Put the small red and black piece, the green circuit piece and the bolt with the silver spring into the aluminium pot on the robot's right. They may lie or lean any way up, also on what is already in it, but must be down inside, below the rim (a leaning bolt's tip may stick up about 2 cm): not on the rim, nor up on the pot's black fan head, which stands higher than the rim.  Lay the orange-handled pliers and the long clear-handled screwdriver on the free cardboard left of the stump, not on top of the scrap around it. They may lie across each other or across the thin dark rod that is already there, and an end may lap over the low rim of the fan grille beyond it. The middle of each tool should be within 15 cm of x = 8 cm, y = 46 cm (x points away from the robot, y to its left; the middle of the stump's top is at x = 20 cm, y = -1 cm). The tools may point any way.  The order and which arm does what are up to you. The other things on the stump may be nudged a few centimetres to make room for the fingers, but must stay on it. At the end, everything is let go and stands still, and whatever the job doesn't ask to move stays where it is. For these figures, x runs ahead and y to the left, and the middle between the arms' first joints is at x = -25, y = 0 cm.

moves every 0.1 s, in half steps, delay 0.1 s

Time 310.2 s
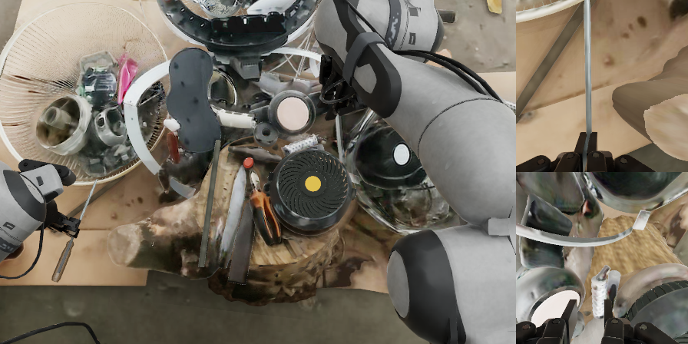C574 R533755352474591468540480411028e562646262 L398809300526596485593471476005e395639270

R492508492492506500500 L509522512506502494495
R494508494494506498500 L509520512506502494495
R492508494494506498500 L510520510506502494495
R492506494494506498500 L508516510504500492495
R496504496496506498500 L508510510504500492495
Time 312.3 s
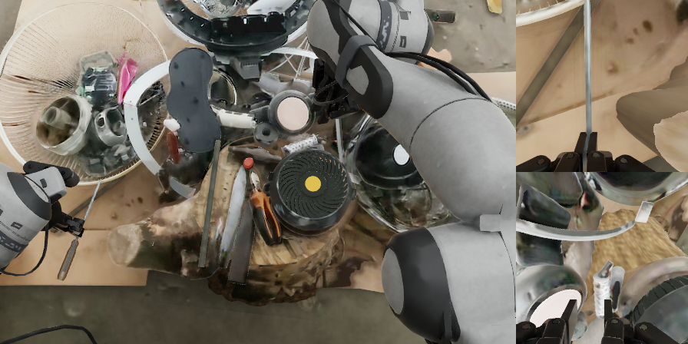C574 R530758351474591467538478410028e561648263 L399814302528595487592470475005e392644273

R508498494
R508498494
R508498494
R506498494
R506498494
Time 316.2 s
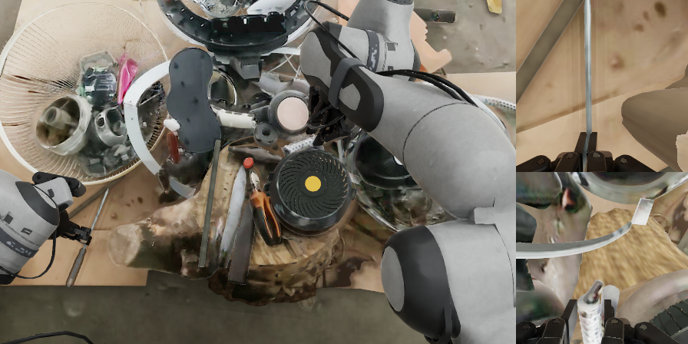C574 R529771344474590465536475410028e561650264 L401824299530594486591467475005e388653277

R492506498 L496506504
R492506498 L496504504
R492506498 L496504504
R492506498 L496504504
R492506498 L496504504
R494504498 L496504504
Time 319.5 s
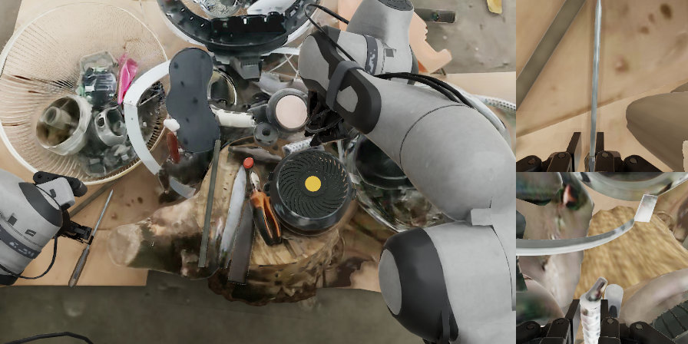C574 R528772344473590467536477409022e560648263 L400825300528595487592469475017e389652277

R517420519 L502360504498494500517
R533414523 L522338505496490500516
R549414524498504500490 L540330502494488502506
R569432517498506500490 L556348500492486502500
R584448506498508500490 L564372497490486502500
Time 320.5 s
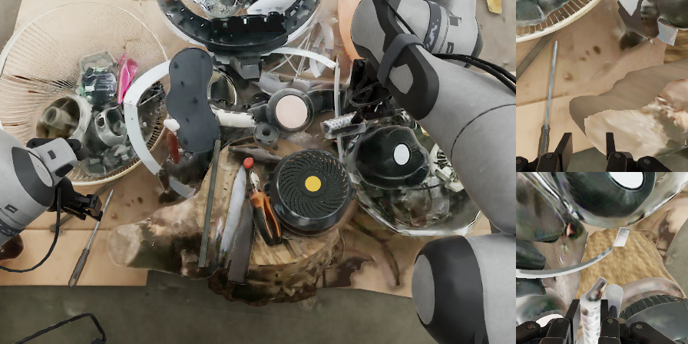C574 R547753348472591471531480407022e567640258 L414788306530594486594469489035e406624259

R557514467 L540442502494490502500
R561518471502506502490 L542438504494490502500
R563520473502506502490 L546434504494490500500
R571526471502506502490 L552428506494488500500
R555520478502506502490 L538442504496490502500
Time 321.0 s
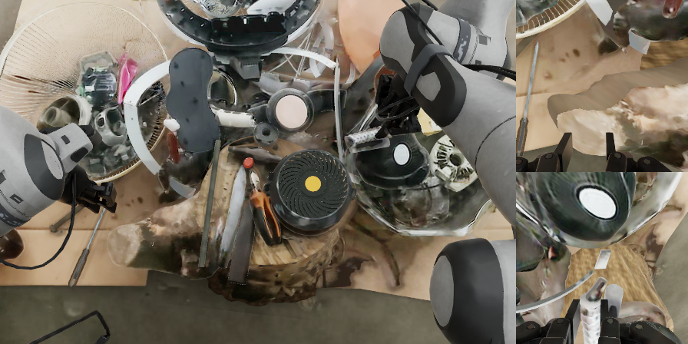C574 R559757342471591471528479406022e571637256 L423778309530594484595469496035e411619252

R559522479502506504490 L544442508496490502500
R561524481504508504490 L550442510496488502500
R571530481504508502490 L563436513494488502500
R555522486504506502490 L549448512496490500500
R557524485502506502490 L555448518496490500500
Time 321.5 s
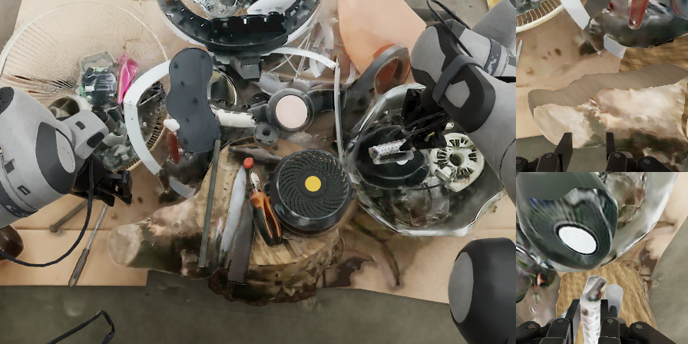C574 R572762337469591473524480405022e575636255 L433769311530594483595470503035e415616246

R559526485502506502490 L559450519496488500500
R571532485504506502490 L569446523494488500500
R556528490504506502490 L555458520496490500500
R560532489502506504490 L561460521496490500500
R562536491502506504490 L565462521494488502500
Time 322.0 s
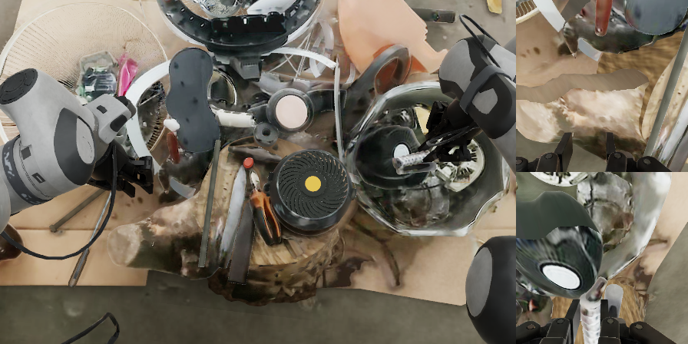C574 R584766333468592475521481404022e579636254 L445761314531593483595470510035e418614242

R572542491502506502490 L575460525494488502500
R556538498502506502490 L559468521496490500500
R558544495502506502490 L563470523496490500500
R560550497504506502490 L567474525494490500500
R570556495504506502490 L579474529494488500500
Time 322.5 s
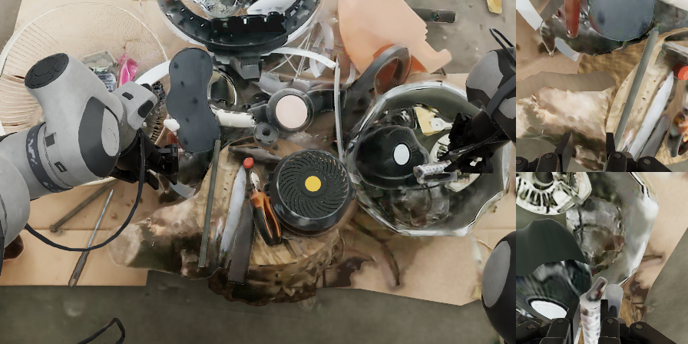C574 R596771330467592477517482403022e584638255 L457755316532593482594471517035e420614241

R554548498502506502490 L563482525496490500500
R548552500 L569488527494490500500
R540556504502504502490 L573492529492488500500
R542562506 L586492534492488500500
R533552511 L567496531494490500500
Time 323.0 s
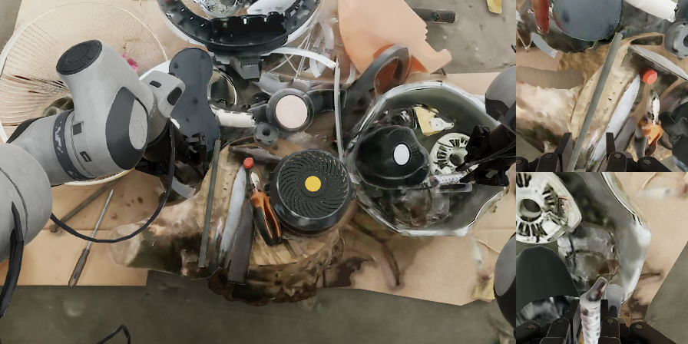C574 R606779326466592479514483402022e588641256 L470751319532593481593472524035e423614242

R525558515 L569500531494490500500
R517562519 L567502529494490500500
R513564521 L567502529494490500500
R511562520 L563502527494490500500
R509550520 L549504524494492500500
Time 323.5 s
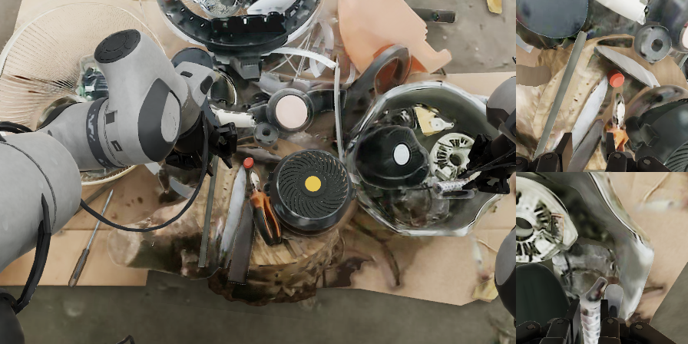C574 R609788325466592479513483402022e590646259 L483750322533592481591474531035e426617246

R507546522 L535512520
R505542522 L525520517
R505540522 L519522513
R503540522 L519522513
R503538520 L519520513
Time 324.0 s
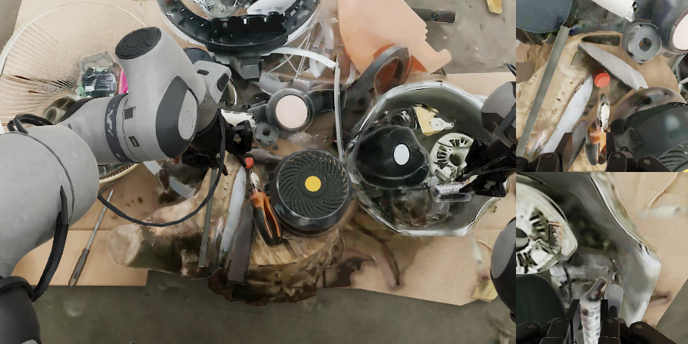C574 R610793325467592479514483402022e591650261 L489752323533592479591475534035e428619249

R503536520 L519520515
R501536520 L519520517
R501532522 L517518519
R501526522 L513514519
R501522522 L511510520
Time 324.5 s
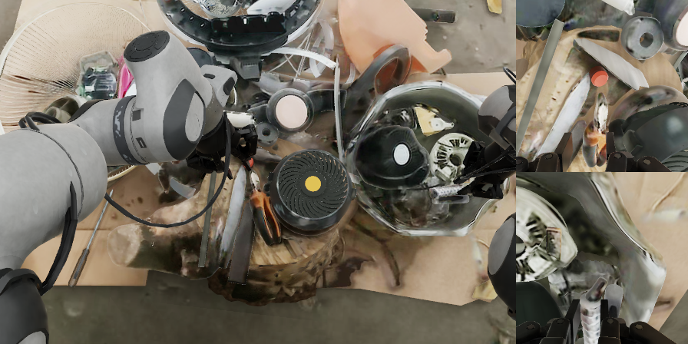C574 R610797325467592479514482403022e591653262 L491755322533592478591476534035e429620251

R499518520 L509508522
R499516520 L507506522
R499516520 L507506522
R499516520 L507506520
R499516520 L507506520
R499516518 L507506520
R499516518 L507506520
R499514516 L507506520
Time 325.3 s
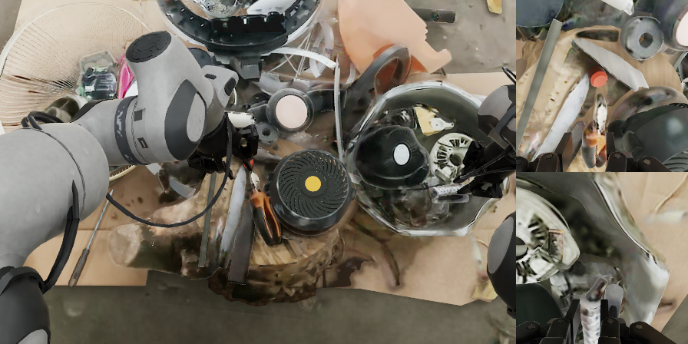C574 R611798326467592479514483402022e592654262 L491755322533592478591475534035e429620252

R499512514 L505506518
R499510514 L503506512
R499508512 L500504508
R498506506 L498500504
R498504504 L496498504
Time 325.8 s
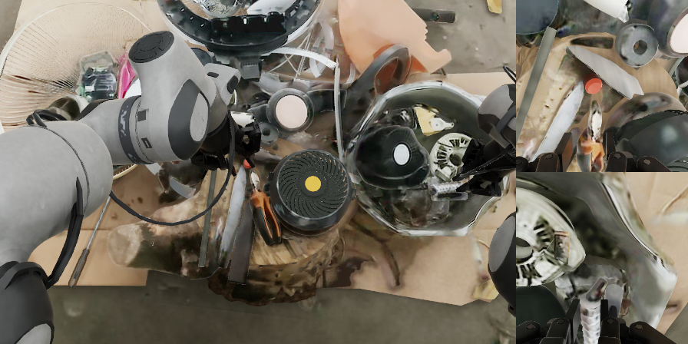C574 R611799327466592480513484402022e593655263 L492756324533592480591475534035e430621253

L496498504
L496498502
L496498502
hold
hold
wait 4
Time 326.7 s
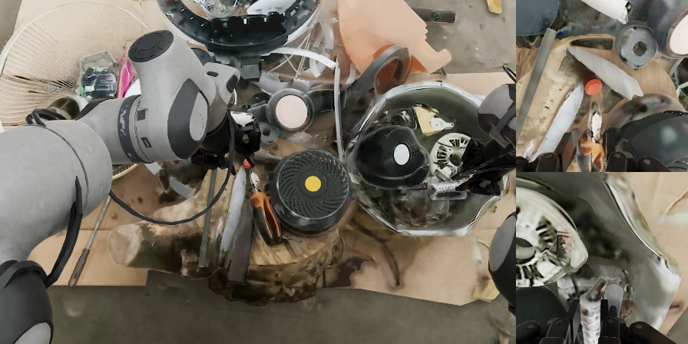C574 R611800328466592480513484402022e593656263 L492756324533592480590475534035e430621253

hold
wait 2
R500510498 L506516496500504500500
R500522498 L512532493500508500500
R500530498 L518544493500510500500
R500536500 L520552495502512498500
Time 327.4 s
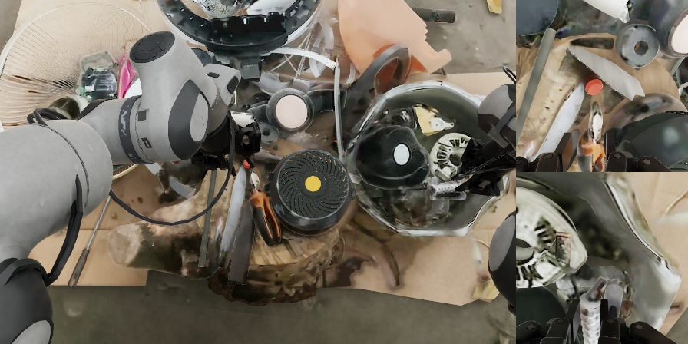C574 R610801327465592480514484402022e593657263 L493757324533592479591475533035e430622254

R502534502 L520550497502510498500
R502532506 L518544497502508498500
R504526508 L514534497502508498500
R504524508 L512528497502506498500
R504522508 L510522500502506498500
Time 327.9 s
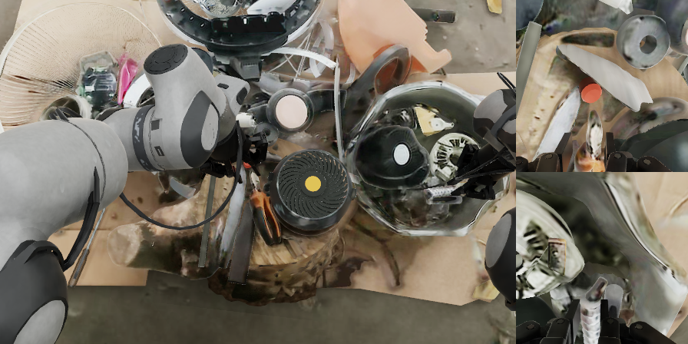C574 R610806326465591478514482403022e594661265 L495765322532592478592475531035e431625258

R504520508 L508520500502506498500
R504518508 L508518500504506498500
R504518510 L508518500504506498500
R504516510 L508516498504506498500
R504516508 L508516498502506498500
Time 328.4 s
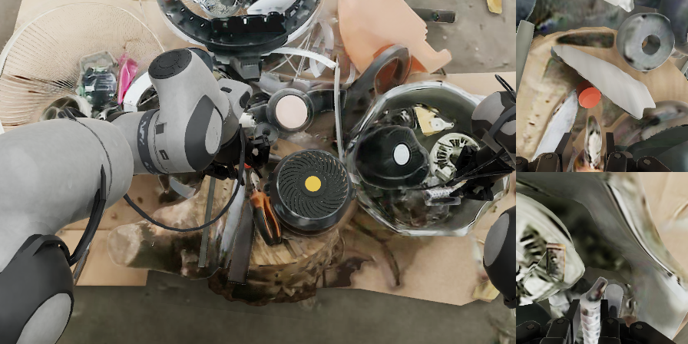C574 R610809326465591478514482403022e594663265 L496768322532592478592475531035e432627260

R504514508 L506514498
R504514508 L506514498
R504512508 L506514500
R504510508 L506512500
R504508508 L506510500
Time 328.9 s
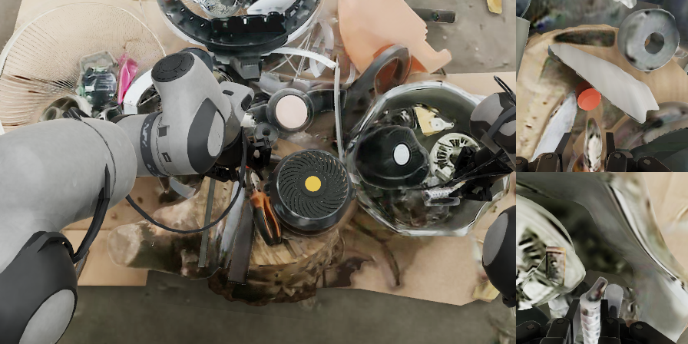C574 R610810326465591478514482403022e594664266 L497770321532592478592475531035e433628261

R504506508 L506508500
R502504506 L504506500
R500502504 L504504500
R500502500
hold
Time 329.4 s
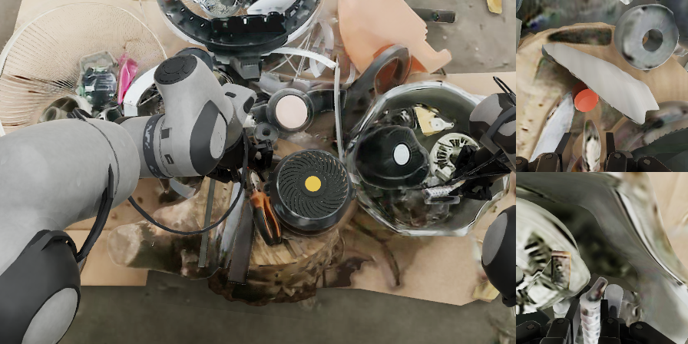C574 R610811328465592480514484402022e594665266 L498771321532592478592475529035e433628261

hold
hold
hold
hold
hold
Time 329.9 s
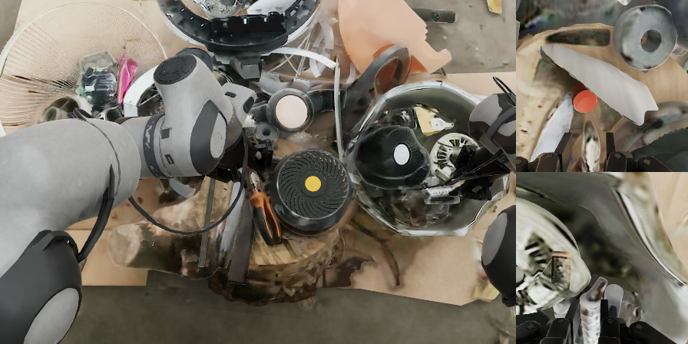C574 R610811328465592480514484402022e594665266 L498771321533592478592474528035e433628261

hold
hold
R500498498500500500521 L498500500500500500465
R500498498500500500521 L498500500500500500465
R500498498500500500521 L498500500500500500467
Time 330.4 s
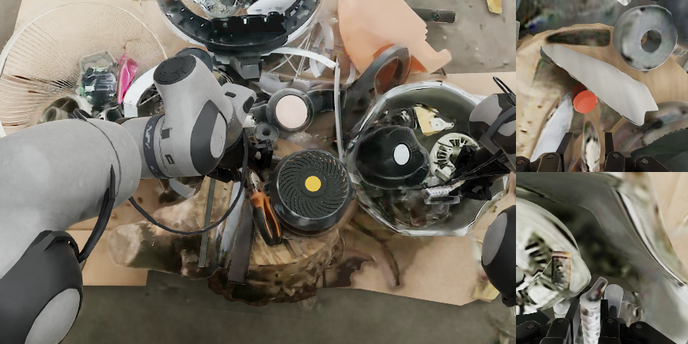C574 R610811328465592480514484402025e594665266 L498771321533592478592474528030e433628261

R500498498500500500514 L498500498500500500473
R500498498500500500505 L500500498500500500473
L500500498500500500473
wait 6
R502470500 L494486498
R504442502 L490470498
R502398500502496500492 L480446499
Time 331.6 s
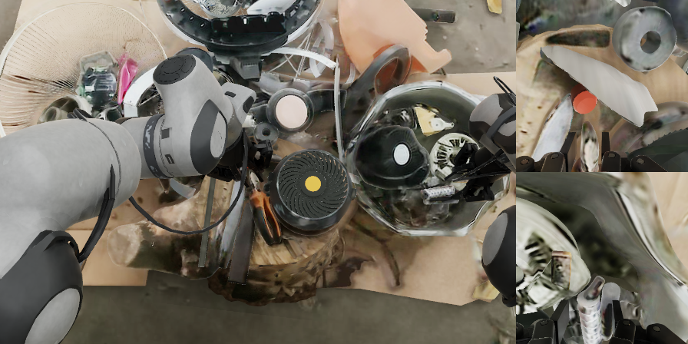C574 R611810328465592480514484402043e594663265 L498771321533592478592474528027e433628261

R500362492500492498492 L468424497
R487356481500486496494 L454416492
R479364469500482494500 L443416485
R470382461498478492500 L435424477496502502490
R474420461496482492500 L447442474
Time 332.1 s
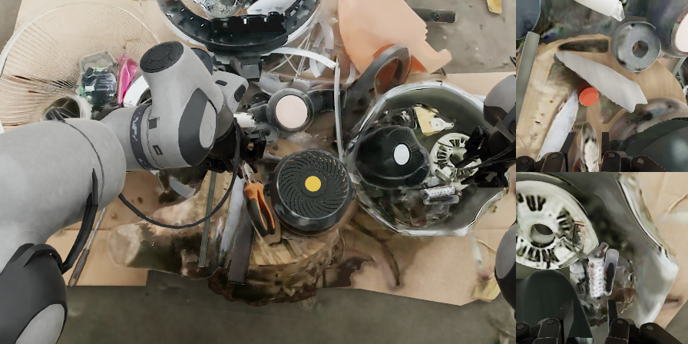C574 R610789330467593484518489402035e591649260 L494762324533592480592473528027e431624257

R464432462496482490500 L439454471496506502490
R458436464498480490500 L427460469496508502490
R450430466499476488500 L413462470496508502490
R463442474500482490500 L423466473496506502490
R459440478501482488500 L417470472496508502490
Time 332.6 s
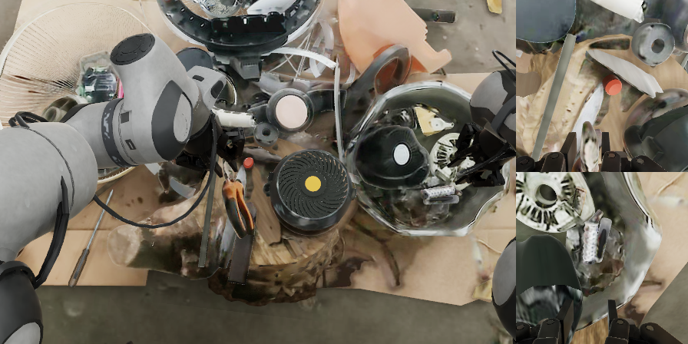C574 R601777327471594481528489405035e585637254 L484757323533592479593473526027e427620252

R455440480501480488500 L412476468496510502490
R447438480503478486500 L402480464496510502490
R457450484501482488500 L418482468496508502490
R453448484503484488500 L414488468496510504490
R451446484503484488500 L412492466498510504490
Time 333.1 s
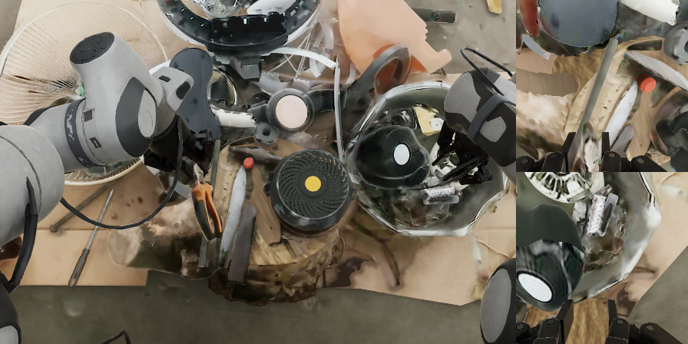C574 R590766325477595480539491408035e578629247 L470756321533592477593472523027e423618249

R443442487503484486500 L404498464496512504490
R453452488501488488500 L420494467496510504490
R448450490503488488500 L416498468496510502490
R446448490503486488500 L414500468496510502490
R440442491503484486500 L404504464496512502490
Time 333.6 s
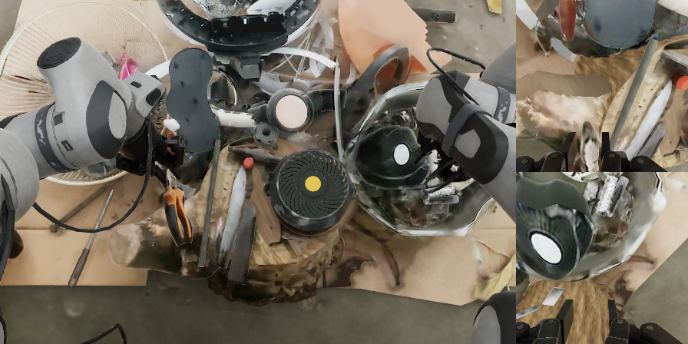C574 R579758324482596481548492413035e573623241 L457758319531592477594473519027e420617248

R454454492503488488500 L422498465496510504490
R446454492503488488500 L420500467496510504490
R442454493503486488500 L420504467496510502490
R434452493503484486500 L410508466496512502490
R448462496503488488500 L425504469496508502490
